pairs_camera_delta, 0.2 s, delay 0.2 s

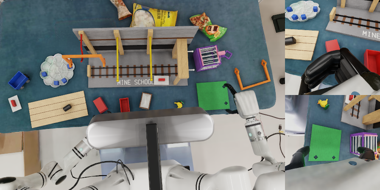R 367 14 987, -42 -17 89, -17 -95 -26, 105, tips -2 71 141, -9 166 143, -18 70 92, -34 75 80, -51 77 69. L -193 93 1060, -25 -59 77, 95 -31 7, 58, tips 0 89 129, 16 139 147, 20 69 88, 37 74 78, 53 78 69. Camera 1127, 0 -15 -99

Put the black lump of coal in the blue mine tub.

L: position x=-105 y=-7 z=+1 rotation rx=-2.8 ry=-3.3 rz=-11.9 grip=+7 thumb thumb_x=+0 thumb_y=+1 thumb_z=-1 index index_x=+0 index_y=+0 index_z=+0
